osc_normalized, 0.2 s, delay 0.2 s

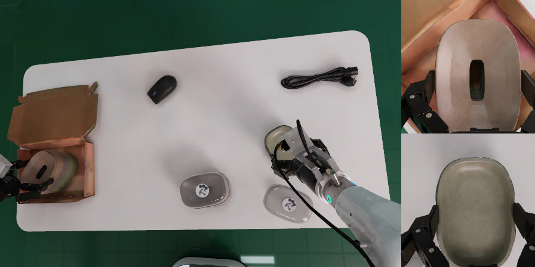R 522 -316 90, 39 23 -89, 52 -85 1, 87. L 450 426 97, 36 -25 -90, -57 -82 0, 96. Camera 456 -200 894, 13 16 -98, 2 -99 -16

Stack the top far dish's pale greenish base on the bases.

[-0.001, 0.006, 0.004, 0.002, -0.003, 0.002, -0.45, 0.000, 0.000, 0.000, 0.000, 0.000, 0.000, -0.61]
